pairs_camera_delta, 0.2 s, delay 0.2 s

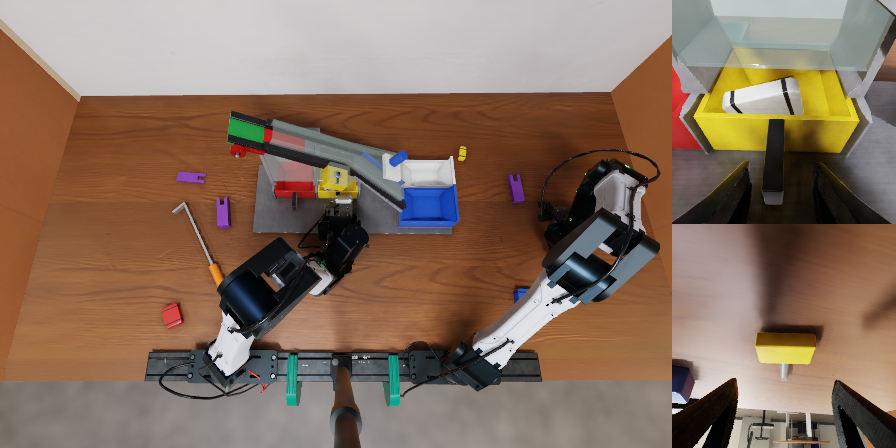R 561 76 863, 13 73 67, 97 -23 6, 58. L 9 -45 915, 1 -75 66, 100 1 0, 38. Camera 891, -1 -32 -95

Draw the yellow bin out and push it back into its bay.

R: position x=+0 y=+0 z=+0 rotation rx=+0.1 ry=+0.0 rz=+0.0 grip=+1 | L: position x=-2 y=-4 z=+1 rotation rx=-0.2 ry=+0.1 rz=+0.6 grip=-1
